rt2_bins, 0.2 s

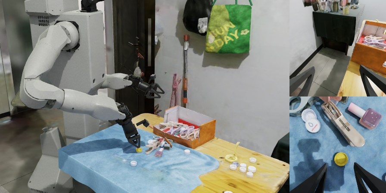R 474 -238 45, 33 21 -92, 53 -85 0, 52. L 450 248 155, 95 2 -32, 1 -100 -1, 90. Camera 1060 -1711 889, -32 88 -34, 94 35 0

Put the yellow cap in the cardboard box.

0 128 127 129 128 128 128 108 128 128 128 128 128 128 2
